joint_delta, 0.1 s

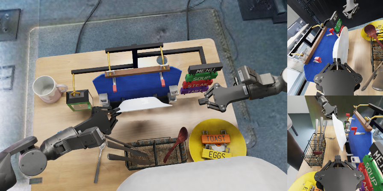R joints 28 72 -55 -94 51 -16 64, 316 -166 217, -1 95 -32, 100 1 1, 0. L joints -61 84 108 -126 -20 -18 4, 316 91 233, 47 -83 -29, -81 -28 -51, 4. Camera 96 43 912, 36 -5 -93, -13 -99 0

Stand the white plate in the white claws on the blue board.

L504450499561502466518496
